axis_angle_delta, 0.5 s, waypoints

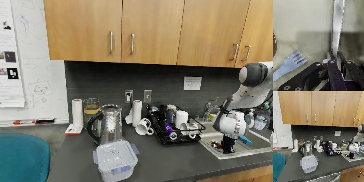R 352 -467 21, 0 2 -100, -77 63 1, 11. Camera 55 516 670, 80 -54 -26, -55 -84 6

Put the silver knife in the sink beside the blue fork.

position: 0.7 -0.4 0.0; rotation: -0.90 -0.37 -0.21 1.2; gripper: 0.0
